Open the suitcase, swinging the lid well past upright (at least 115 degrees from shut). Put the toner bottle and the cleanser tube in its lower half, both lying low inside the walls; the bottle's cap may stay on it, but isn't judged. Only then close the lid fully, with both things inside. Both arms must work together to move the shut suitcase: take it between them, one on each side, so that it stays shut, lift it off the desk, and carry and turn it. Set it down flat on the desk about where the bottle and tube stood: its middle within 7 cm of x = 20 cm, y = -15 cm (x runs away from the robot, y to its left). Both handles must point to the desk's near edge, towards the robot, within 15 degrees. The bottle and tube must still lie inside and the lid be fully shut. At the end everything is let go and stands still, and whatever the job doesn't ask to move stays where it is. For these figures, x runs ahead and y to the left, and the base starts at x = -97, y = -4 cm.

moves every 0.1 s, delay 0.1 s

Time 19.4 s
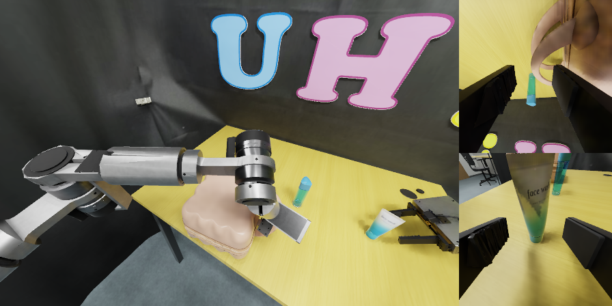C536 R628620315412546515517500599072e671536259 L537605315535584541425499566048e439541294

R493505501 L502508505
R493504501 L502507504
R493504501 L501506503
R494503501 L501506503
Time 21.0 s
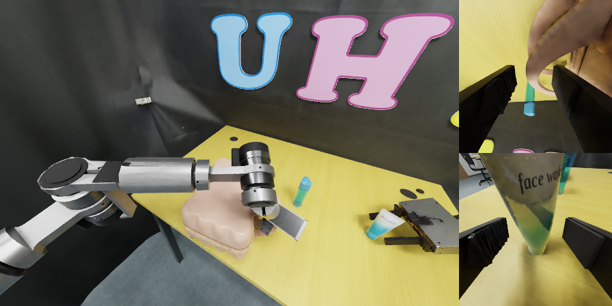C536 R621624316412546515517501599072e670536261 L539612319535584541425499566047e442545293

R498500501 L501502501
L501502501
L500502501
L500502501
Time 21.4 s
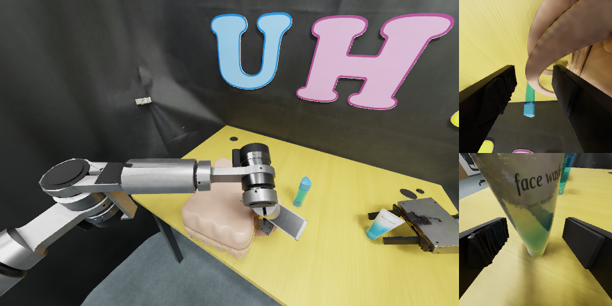C536 R621624316412546515517501599072e670536261 L539613319535584541425499566047e442546293

L501502501
L501502501
L501502501
hold
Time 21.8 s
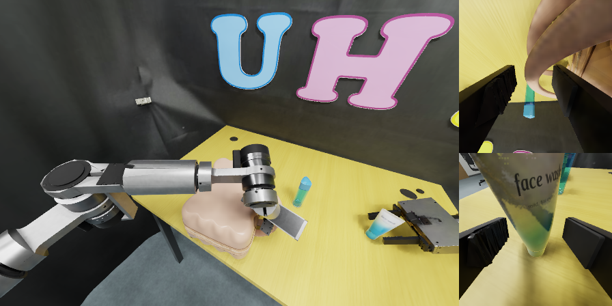C536 R621624316412546515517501599072e670536261 L540614320535584541425499566047e442546293

hold
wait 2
R500500500500500500495 L500500500500500500495
R500500500500500500495 L499500500500500500495
R500500500500500500493 L500500500500500500493
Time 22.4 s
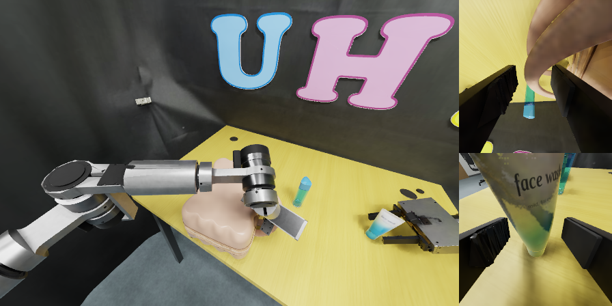C536 R621624316412546515517501599069e670536261 L540614320535584541425499566044e442547293

R500500500500500500493 L500500500500499500493
R500500500500500500493 L500500500500500500493
R500500500500500500493 L500500500500500500493
R500500500500500500493 L500500500500500500493
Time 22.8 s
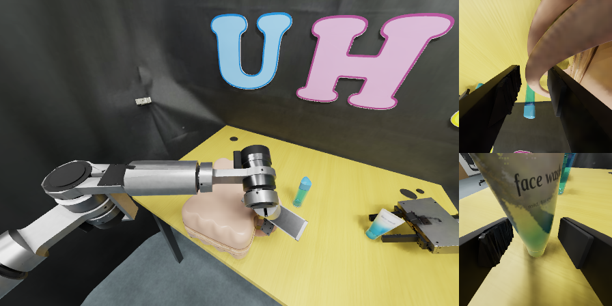C536 R621624316412546515517501599058e670536261 L540614320535584541425499566033e442547293

R500500500500500500493 L500500500500500500493
R500500500500500500493 L499500500500500500493
R499500500500500500493 L500500500500500500493
R500500500500500500493 L500500500500500500493
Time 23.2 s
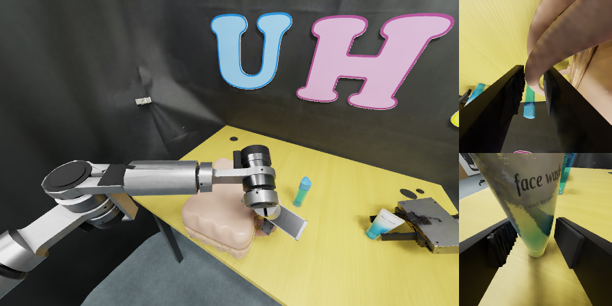C536 R621624316412546515517501599048e670536261 L540614320535584541425499566023e442547293

R500500500500500500493 L500500500500500500493
R500500500500500500493 L500500500500500500493
R500500500500500500493 L500500500500500500495
R500500500500500500493 L500500500500500500495
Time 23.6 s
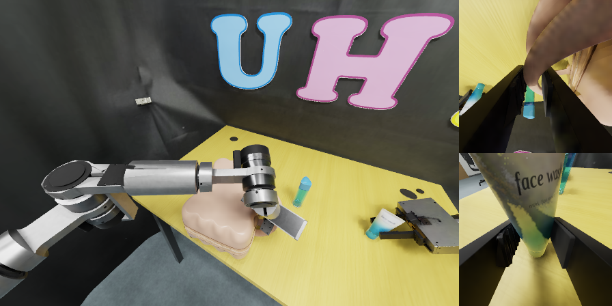C536 R621625316412546515517501599038e670536261 L540614320535584541425499566019e442547293

R500500500500500500493 L500500500500500500506
R500500500500500500493
R500500500500500500495
R500500500500500500495
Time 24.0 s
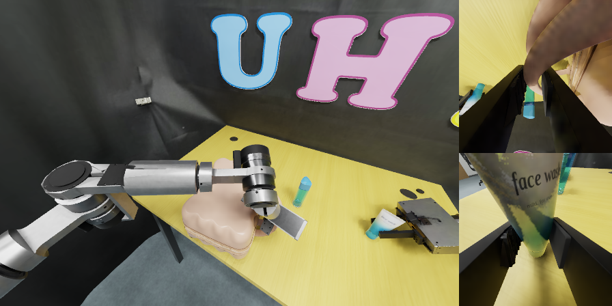C536 R621625316412546515517501599034e670536261 L540614320535584541425499566019e442547293

R500494500500500500506 L499494500499500497500
R500488500 L498488501499500495500
R499485501 L497486502498499495500
R499484501 L498485501498499495500
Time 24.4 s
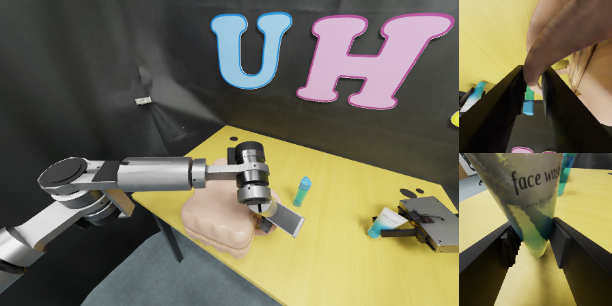C536 R621622316413546515517501599034e670534260 L539611320538583540425503566019e439546295

R500484501 L498485501498500494500
R500485501 L498486501498500494500
R499486501 L498486502498499495500
R499486501 L497486502498499495500
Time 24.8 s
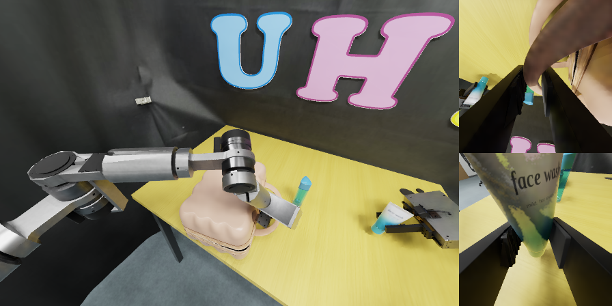C536 R621616316413546515517501599034e671530258 L539605321545581538425510566019e434545298

R500485500 L497486502498500495500
R500485500 L496486502498500495500
R500485501 L496486502498500494500
R500486501 L496486502498500494500
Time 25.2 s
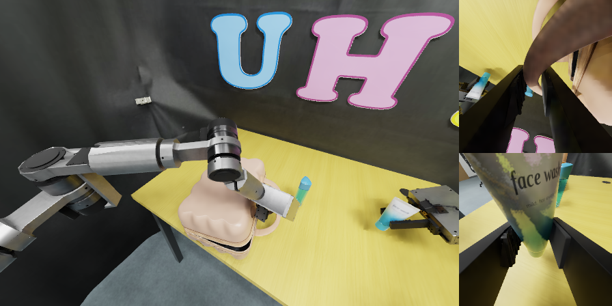C536 R621610316412546515517500599034e670525257 L537600321551579535426518565019e428545300

R500486501 L496487502498499495500
R500486500 L496487502498499495500
R500486500 L495487502498500495500
R500486501 L494487503498500495500
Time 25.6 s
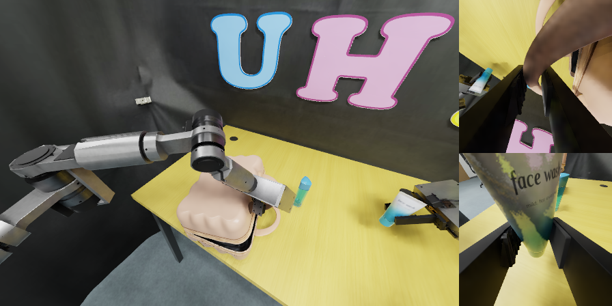C536 R621604316412546515517500599034e669521256 L536594322556575533428526564019e422545302

R500485500 L494487503498500494500
R500485500 L494487503498500494500
R500485501 L494487503497500495500
R500486501 L494487503497500495500
